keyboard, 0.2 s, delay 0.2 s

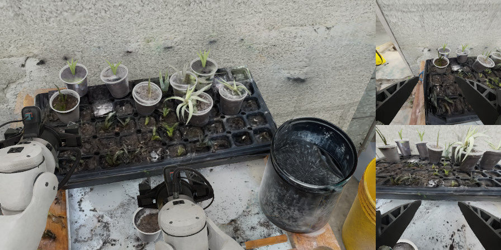R -30 868 541, -16 53 83, 98 -1 19, 82. L -273 742 584, -9 53 85, 99 0 10, 80. Camera 951, 1 78 63, 100 -2 0

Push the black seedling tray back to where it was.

R> a3 w9
